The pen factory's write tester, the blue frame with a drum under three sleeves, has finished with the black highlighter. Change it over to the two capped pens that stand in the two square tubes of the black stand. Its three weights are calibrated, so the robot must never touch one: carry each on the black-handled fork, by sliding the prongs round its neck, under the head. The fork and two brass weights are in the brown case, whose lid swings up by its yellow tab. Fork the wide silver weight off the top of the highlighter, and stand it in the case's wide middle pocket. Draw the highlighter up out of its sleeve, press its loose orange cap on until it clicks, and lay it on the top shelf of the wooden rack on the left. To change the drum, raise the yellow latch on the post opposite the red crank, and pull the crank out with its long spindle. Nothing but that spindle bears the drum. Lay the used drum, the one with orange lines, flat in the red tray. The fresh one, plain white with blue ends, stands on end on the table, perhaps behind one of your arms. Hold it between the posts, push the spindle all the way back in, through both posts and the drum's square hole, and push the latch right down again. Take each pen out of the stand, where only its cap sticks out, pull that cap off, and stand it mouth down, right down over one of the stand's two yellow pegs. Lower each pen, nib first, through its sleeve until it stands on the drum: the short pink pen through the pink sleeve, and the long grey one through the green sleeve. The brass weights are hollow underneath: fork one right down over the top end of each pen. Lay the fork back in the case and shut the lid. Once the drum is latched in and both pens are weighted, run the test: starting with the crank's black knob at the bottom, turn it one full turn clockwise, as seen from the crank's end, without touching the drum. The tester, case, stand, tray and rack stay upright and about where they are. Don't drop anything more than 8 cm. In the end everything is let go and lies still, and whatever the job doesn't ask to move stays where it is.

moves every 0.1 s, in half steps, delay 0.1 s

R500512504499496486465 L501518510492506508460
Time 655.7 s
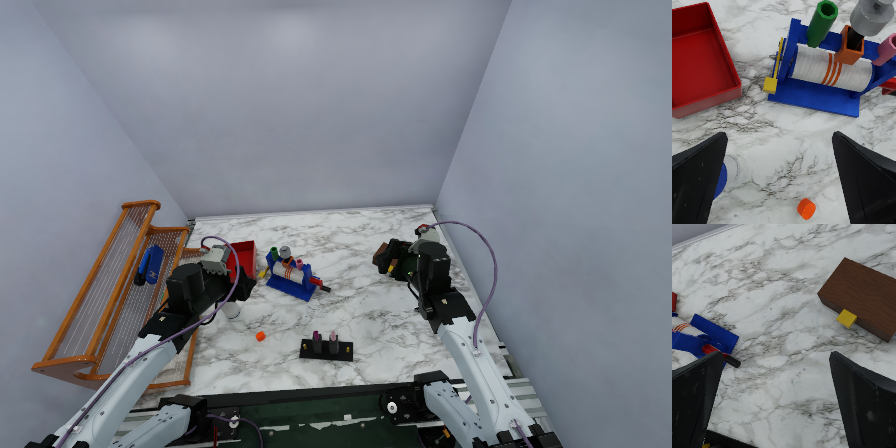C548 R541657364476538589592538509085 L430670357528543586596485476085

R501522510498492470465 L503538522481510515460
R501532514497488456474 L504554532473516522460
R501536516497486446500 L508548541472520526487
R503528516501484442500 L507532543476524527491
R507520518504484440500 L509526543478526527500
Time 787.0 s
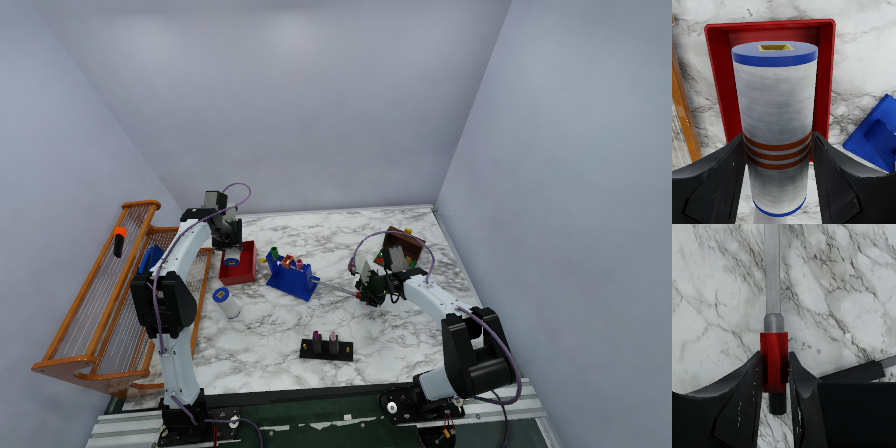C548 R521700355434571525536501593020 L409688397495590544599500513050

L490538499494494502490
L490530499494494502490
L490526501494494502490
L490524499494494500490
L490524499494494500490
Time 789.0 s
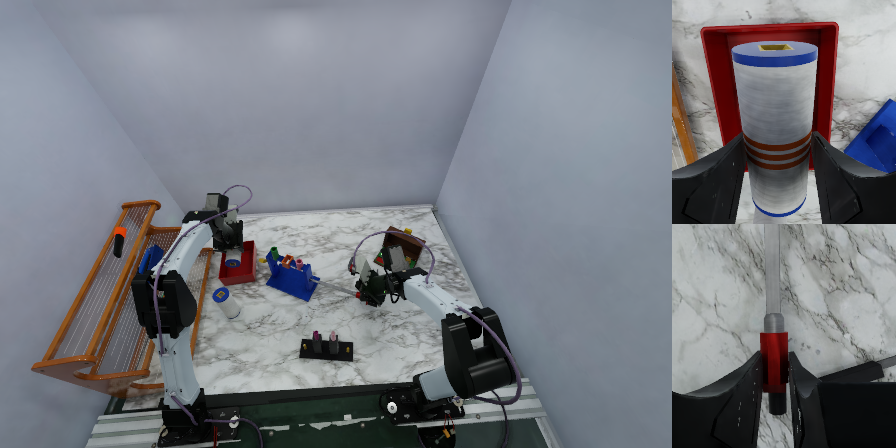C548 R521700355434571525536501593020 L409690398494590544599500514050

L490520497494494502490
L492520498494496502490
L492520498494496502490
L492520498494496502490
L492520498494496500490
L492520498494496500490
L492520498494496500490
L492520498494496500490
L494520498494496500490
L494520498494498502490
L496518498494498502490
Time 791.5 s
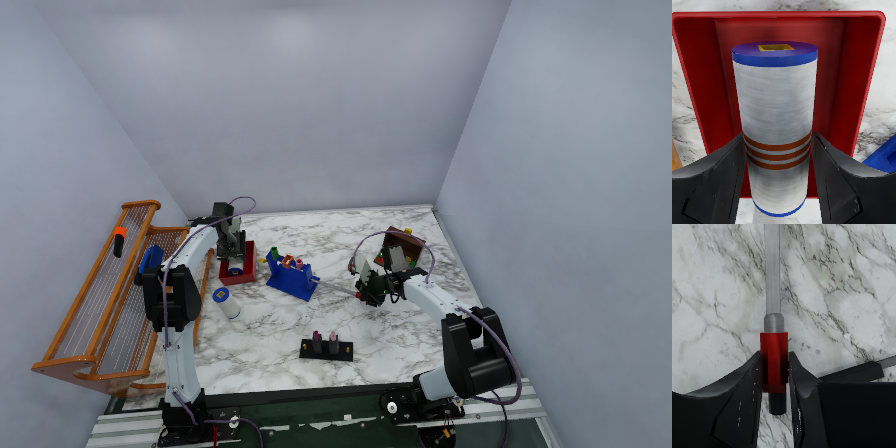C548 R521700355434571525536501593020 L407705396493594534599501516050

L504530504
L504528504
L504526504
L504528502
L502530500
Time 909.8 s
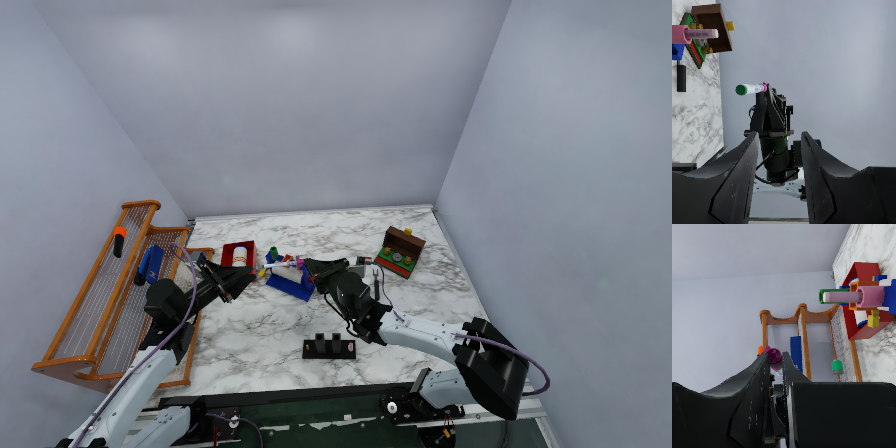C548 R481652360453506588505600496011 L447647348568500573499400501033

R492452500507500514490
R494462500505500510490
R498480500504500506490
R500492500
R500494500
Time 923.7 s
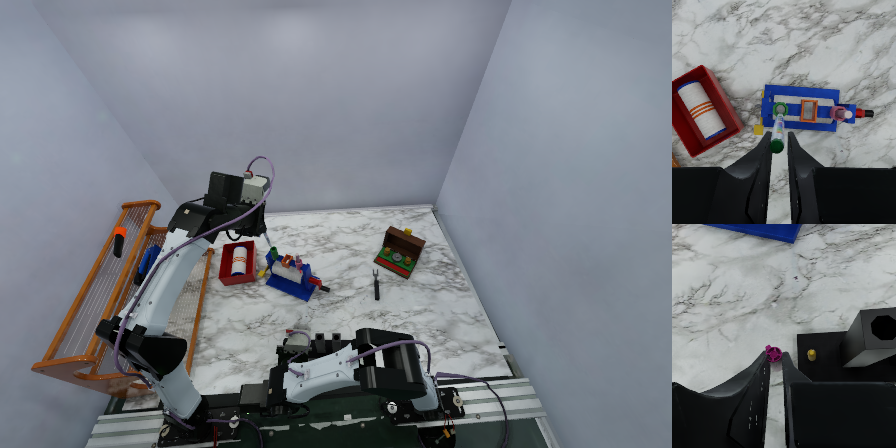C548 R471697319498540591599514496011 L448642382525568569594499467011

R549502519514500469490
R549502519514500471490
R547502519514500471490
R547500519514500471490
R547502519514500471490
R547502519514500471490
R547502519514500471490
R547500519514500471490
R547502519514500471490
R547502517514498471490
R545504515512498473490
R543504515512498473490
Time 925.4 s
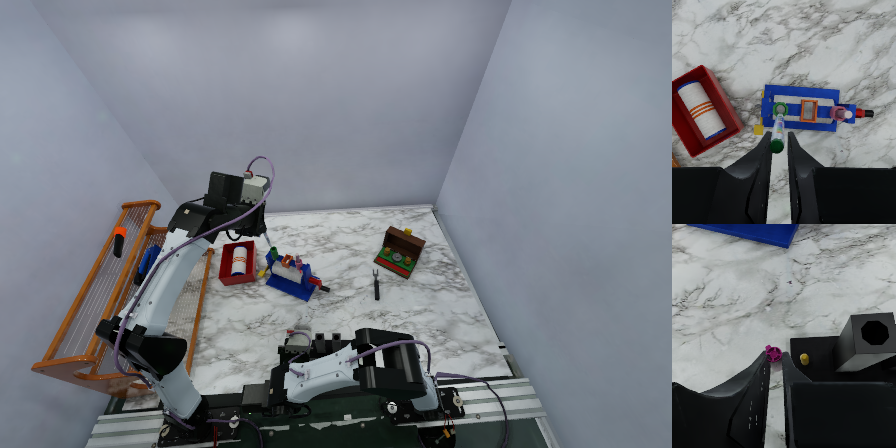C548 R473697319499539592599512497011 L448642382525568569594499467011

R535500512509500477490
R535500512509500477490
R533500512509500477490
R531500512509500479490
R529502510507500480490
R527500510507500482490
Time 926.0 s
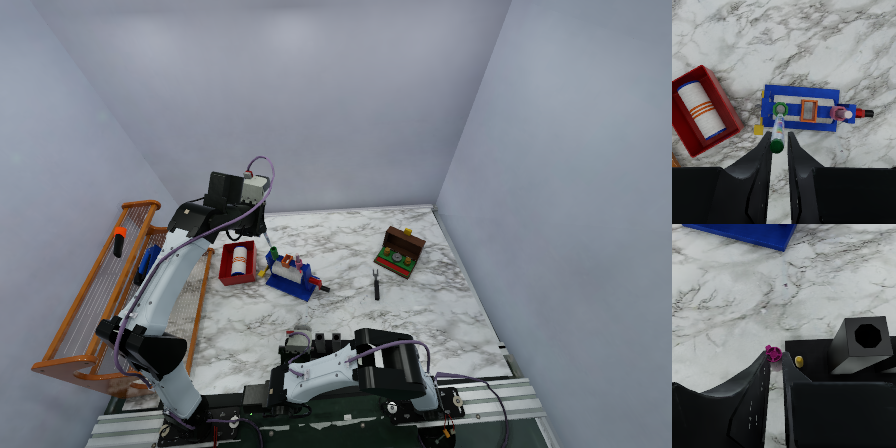C548 R474697320500537593600509497011 L448642382525568569594499467011

R525500510507500484490
R525502510507500482490
R525502510505500482490
R525502510505500482490
R525502510505500484490
R525502510505500484490
R526502508505500484490
R526502508505500484490
R526502508505498484490
R526502508505498482490
R526502508505500484490
R526500508505500484490
R526500508505500484490
R526500508505498484490
R526500508505498484490
R526500508505500484490
R524500507505500484490
R524498507505500484490
R524498507505500484490
R524498507505500484490
R531498510507498478490
R539496512510498473490
R545496515510498469490
R543496515510498471490
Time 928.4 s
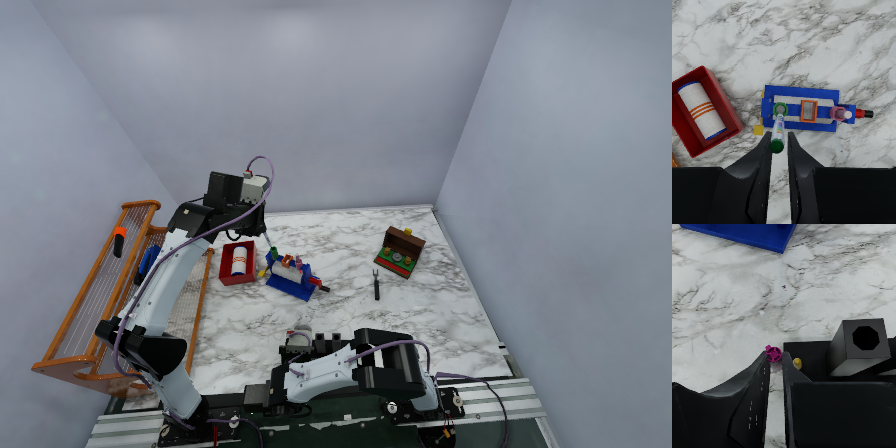C548 R475697320500536593600508497011 L448641382525567569594499467011

R541498512508498472490
R537500510508498474490
R530500508505498480490
R522500505503498484490
R516502503503500488490
R512502501500500492490
R512502503500500492490
R514502503501500490490
R514502503501500490490
R514502503503500490490
R514502503501500490490
R514502503501500490490
R514502501501500490490
R514502501503500490490
R514502503501500490490
R514502503501500490490
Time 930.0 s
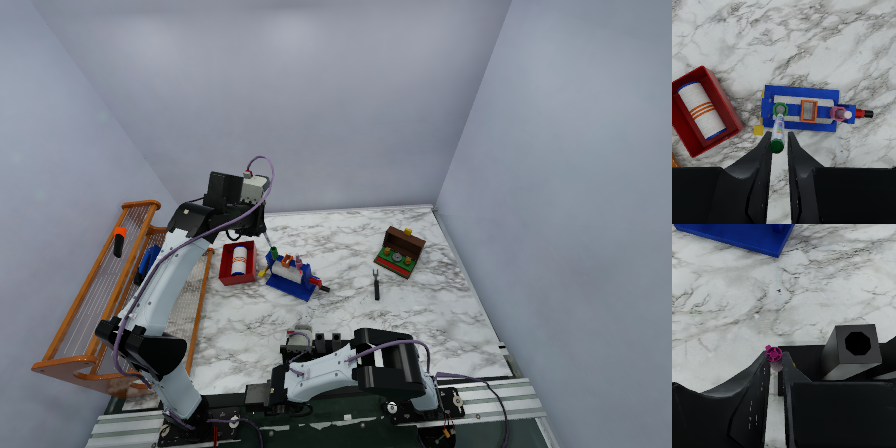C548 R475697321501535594600506497011 L448641382525567569594499467011

R514502503501498490490
R514502501501498490490
R514502501501498490490
R518502501501500488490
R520502501501500486490
R520502503501500486490
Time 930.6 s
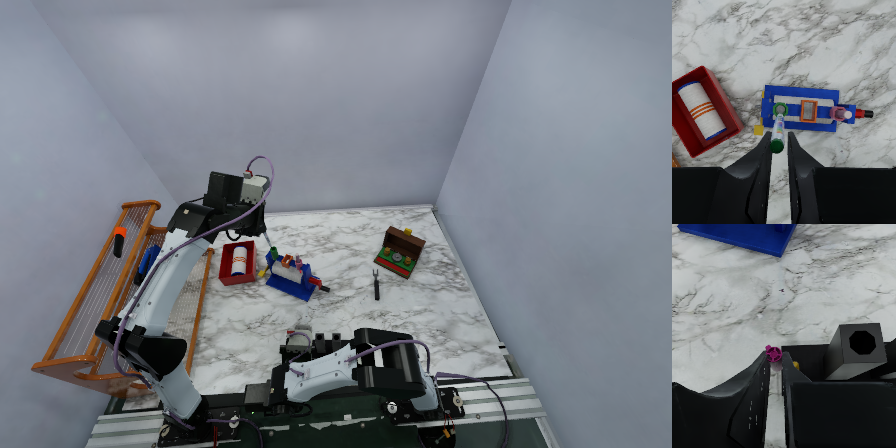C548 R475697321500535594600508497011 L448641382525567569594499467011

R520502501501498486490
R520502501501498486490
R520502503501498486490
R520502501501500486490
R520502501501500486490
R520502501501500486490
R520502503501498486490
R520502501501498486490
R518502501501500486490
R518502503501500488490
R518502501501500488490
R516502501501498488490
R516502501501498488490
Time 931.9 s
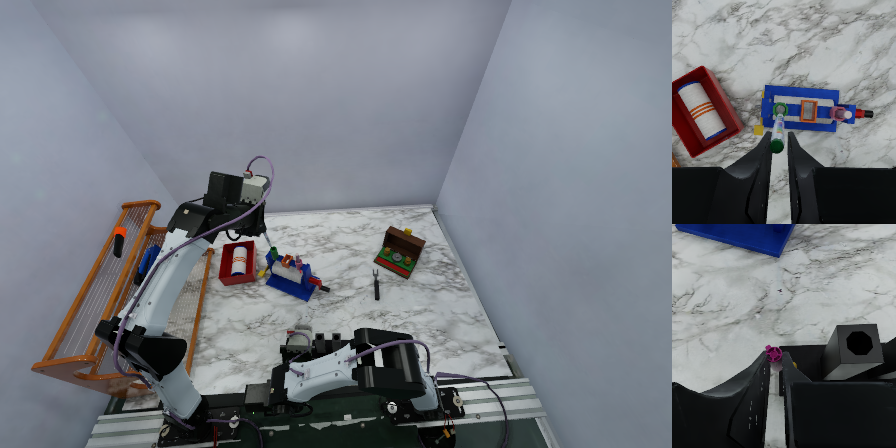C548 R475697321501535594600506497011 L448641382525567569594499467011

R516502503501500488490
R516502503501500490490
R516502501501500490490
R516502503501500488490
R516502503501500488490
R514502501501498490490
R514502501501498490490
R514502501501500490490
R514502503501500490490
R514502503501500490490
R514502503501500490490
R514502501501498490490
R514502501501498490490
R514502501501500490490
R514502501501500490490
R514502503501500490490
R514502503501500490490
R514504501500500492490 L502510504498500502490
R512504501500500494490 L504520508496500502490
R516506501500500494490 L505530512492500502490
R518506501500500492490 L505538516490500503490
R520508501500500492490 L507546518490500503490
R522508503500500492490 L507550518488500505490
R524510503501500490490 L507546518490500503490
R522508503500500492490 L505544516490500503490
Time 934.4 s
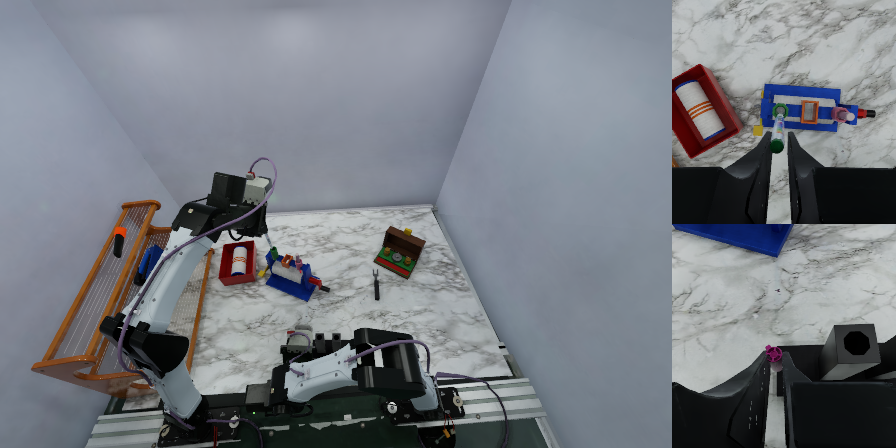C548 R476698321501535594600506497011 L449644383525569568594499467011

R520504503500500492490 L505546516490500503490
R518504503500500494490 L505546516490500503490
R518504503500500494490 L507546516490500503490
R518502503500500494490 L505542514490500503490
R518502503500500492490 L505538512490500503490
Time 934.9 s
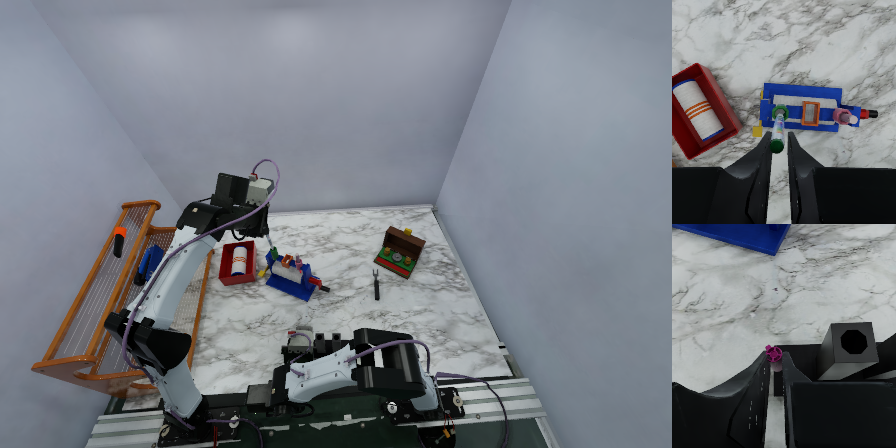C548 R476698321501535594600505497011 L449646384524571567594499467011

R516500503500500492490 L503534510492500504490
R516500503500500492490 L504530508492500504490
R516500503500500494490 L502526508494500502490
R516500503500500494490 L502526508494500502490
R516500503500500492490 L502526508494500502490
R516500503500500492490 L504526508494500502490
R516500503500500492490 L504526508494500502490
R516500503500500494490 L504524506494500502490
R516500503500500494490 L504524506494500504490
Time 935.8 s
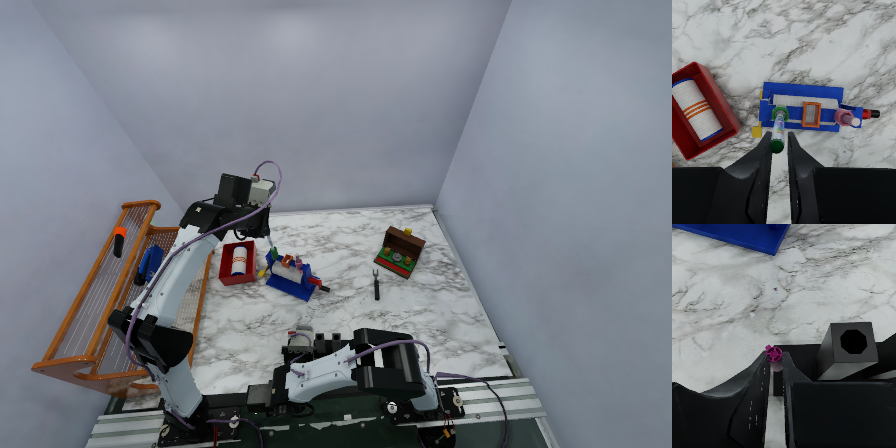C548 R476698321501535594600505497011 L449648385524572566594499467011

R516500503500500494490 L504522506
R516500503500500494490 L502522506
R516500503500500494490 L502520506
R514498503 L502516504
R508496502 L502516504
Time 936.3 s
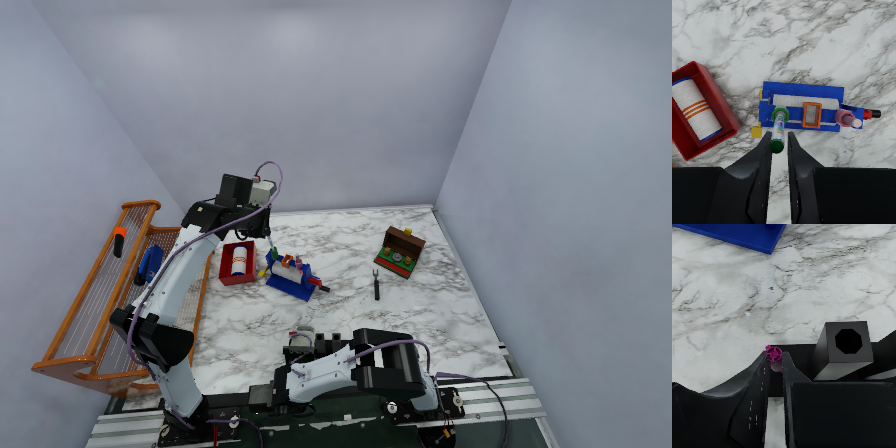C548 R478699321502535594600504497011 L449649385524572565594499467011

R504492500 L502516504
R504492500 L502516504
R504492500 L502516504
R504492500 L502516504
R504492500 L502516504
R504492500 L500514504
R502492500 L500508502
R502494500
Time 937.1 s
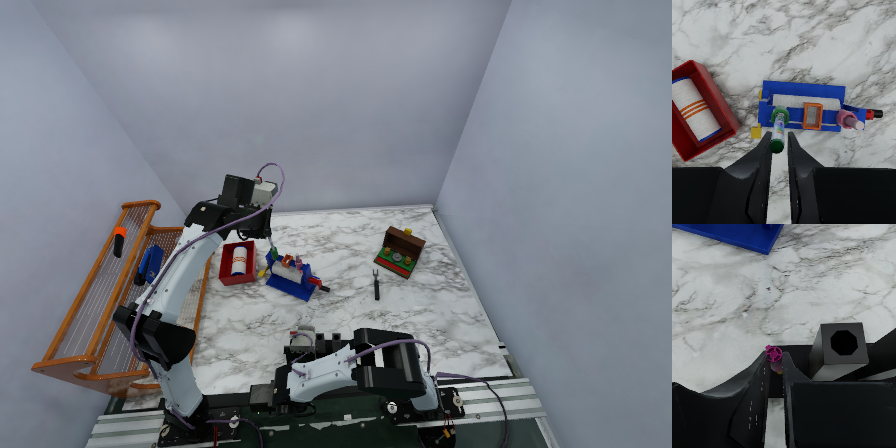C548 R478699321502535594600503497011 L450651385523573564594499467011

hold
hold
hold
R500504500500500498509 L500498500500500500509
R498510498 L500498498
R496514498500500494500 L500510500498500500500
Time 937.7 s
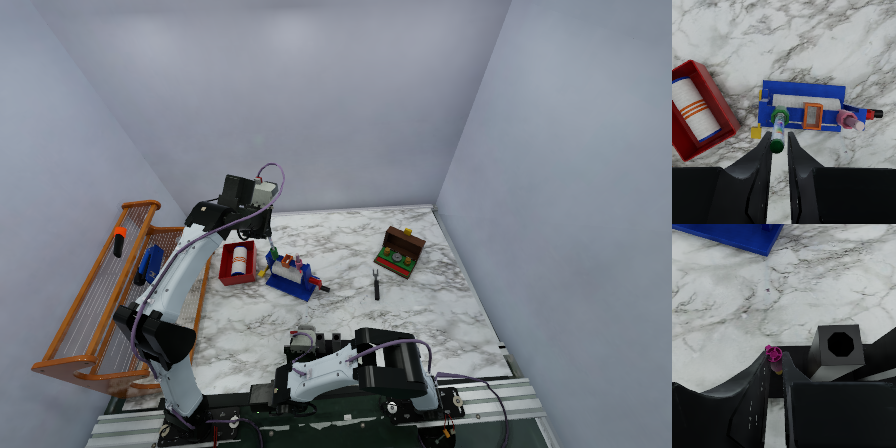C548 R478699321502535594600503497011 L450651385523573564594499467011

R496520498500500494500 L500520498496500500500
R496524498500500492500 L500530498
R492530498500500492500 L500542500494500502500
R492536498498500494500 L500548500
R492538498 L500542498
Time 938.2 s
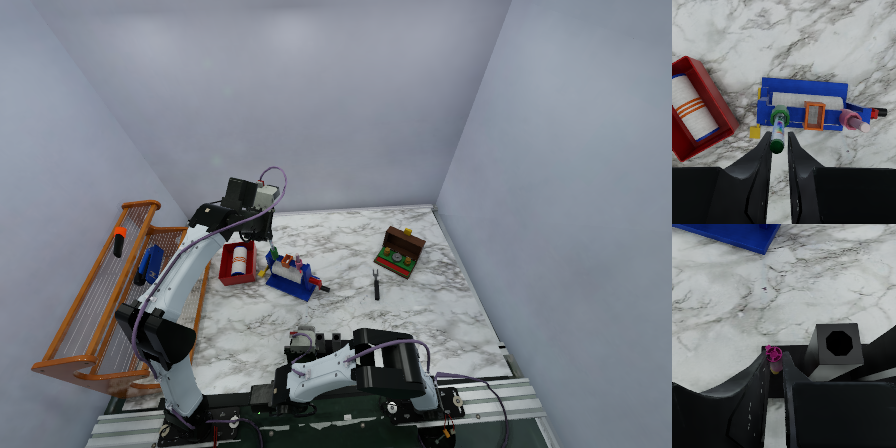C548 R479699321503535594600501497011 L450655386523575562594499467011

R492542498 L500540498
R492546498494500500500 L500526496
R492550498 L498508496508500496500
R494550496494500500500 L498492496508500496500
R494554494492500502500 L498486496510500497500
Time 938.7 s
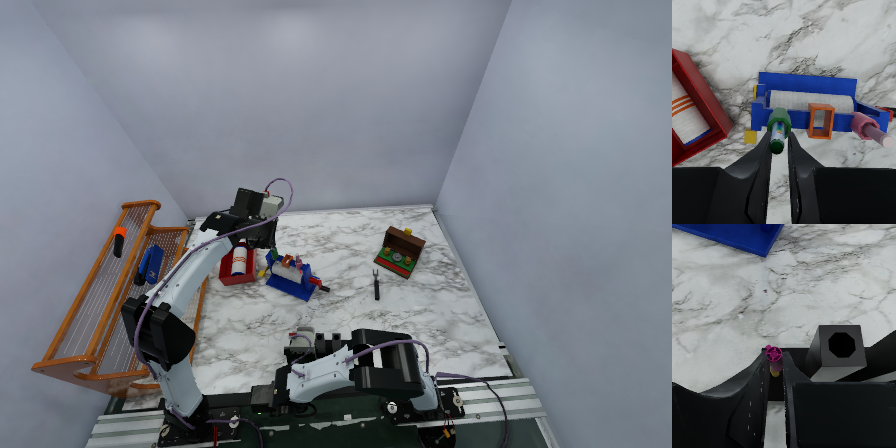C548 R479700322502533594600500498012 L450666386522578559594499467011

R494558492490500501500 L498492496508500496500
R494562492488502501500 L498500496508500496500
R495564490484502501500 L498504496506500496500
R495562488484502501500 L498506496
R495562488484502501500 L498506496
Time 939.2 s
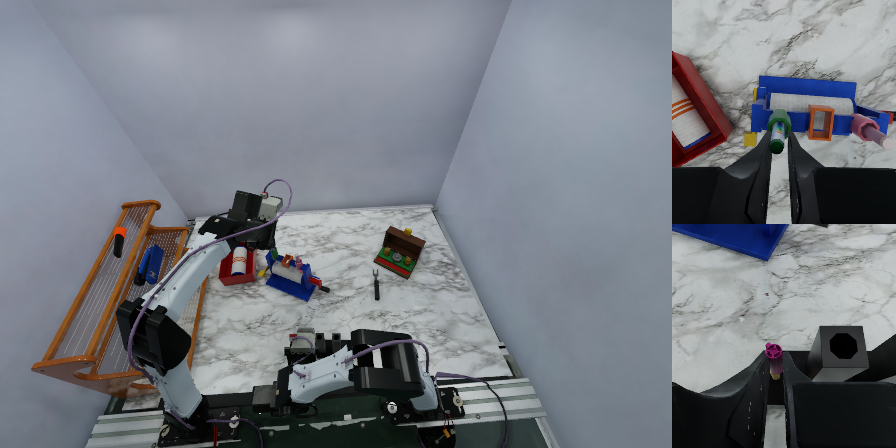C548 R479701322501531595600501498012 L450666386522576561594499467011

R497552490486500499500 L500506496
R496540494490500497500 L498506496
R496534494492500498500 L498506496
R496530494492500498500 L498506496
R496530494492500498500 L500506496
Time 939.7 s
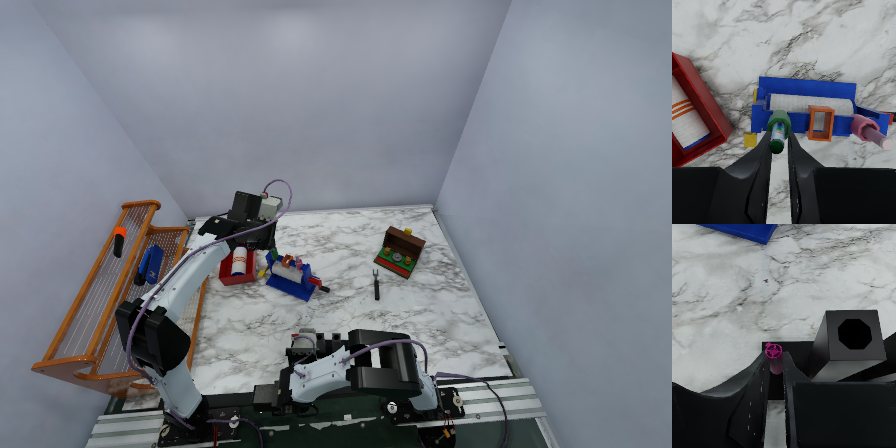C548 R478704322501535594600503498012 L450666386523576562594499467011

R496530494492500498500 L498506496
R498528494494500498500 L498506496
R498528494494500498500 L498506496
R498528494494500498500 L498506496
R498528494494500498500 L498506496
R498528494494500498500 L498506496
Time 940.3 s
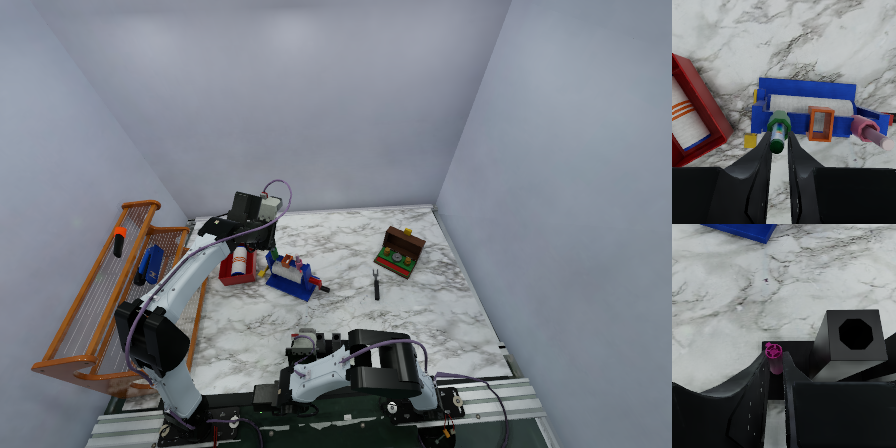C548 R478705322501535594600503498012 L450666386523575562594499467011

R498528494494500498500 L500506494
R498526494494500498500 L500506494
R498524494494500498500 L500506494
R498516496 L498506496
R500512496 L498506496
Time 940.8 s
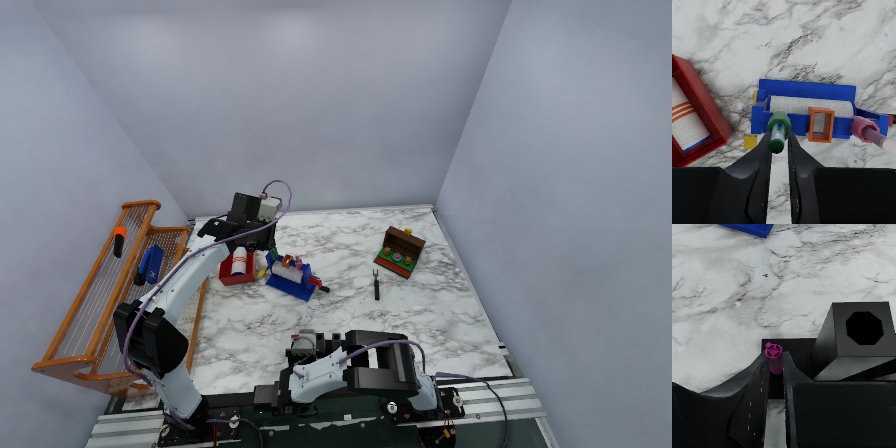C548 R478706322501536593600502498012 L450666386523574563594499467011

R500512496 L498506496
R500512496 L498506494
R500512496 L498506496
R500512496 L498506494
R500512496 L498506494
R502512496 L500506494
R502510496 L500506494
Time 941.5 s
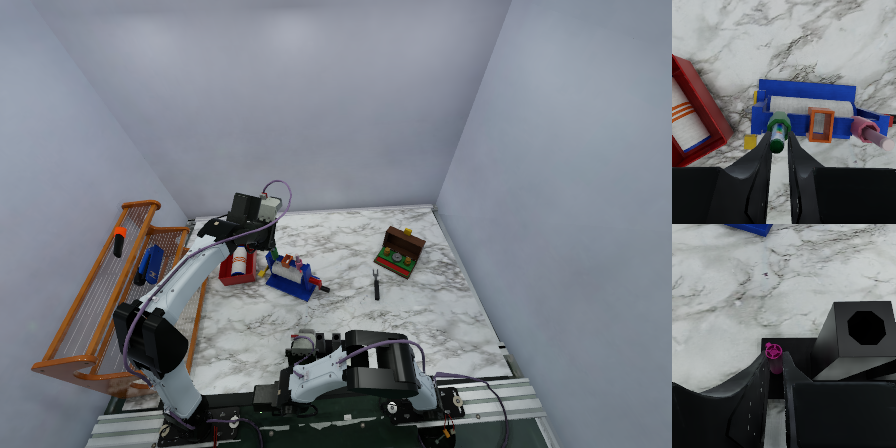C548 R478707321502536593600502498012 L450666386523574563594499467011

R500506496 L498506494
R500504496 L498506496
R500504496 L498506496
R500502498498500500514 L500502498498500500523
R500500498500500500512 L502498502500500500523
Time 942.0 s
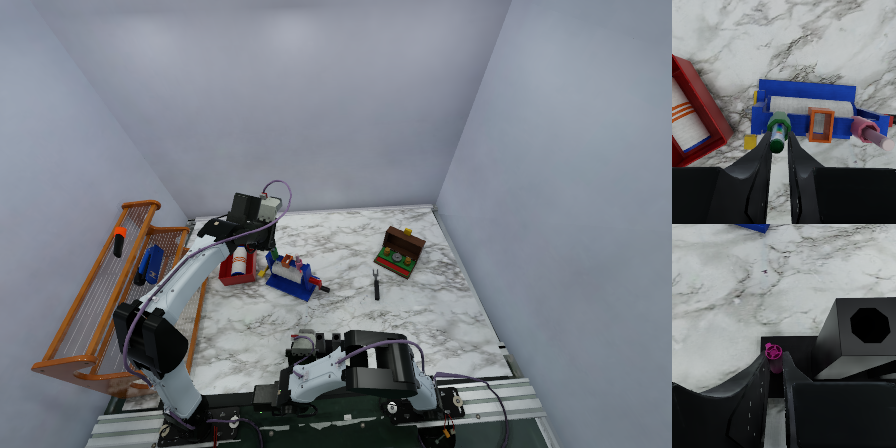C548 R478708321502537593600502497013 L450666386523574563594499467013

R500500500500500500509 L500502496498500500518
R500492504 L497506490494500502500
R496482494506496502500 L494488474496504502500
R493474486508492504500 L492466459496508500500
R491464479508490508500 L495436458508516492500
